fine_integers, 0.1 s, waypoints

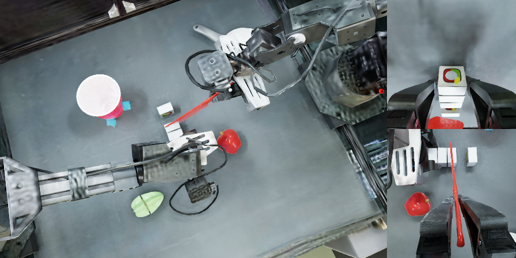R 60 -119 147, 1 55 -84, 100 3 2, 4. L 24 -13 18, 34 2 -94, -2 100 2, 36. Camera -117 0 724, 22 -8 -97, -37 -93 0
6018,-11879,14695,-18666,-19311,-5788,444,2429,-1271,1783,-287,27927,304,3644

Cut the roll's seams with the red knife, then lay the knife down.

6016,-11948,14670,-18604,-19232,-5773,0,2261,-1512,1496,-337,27933,213,2582
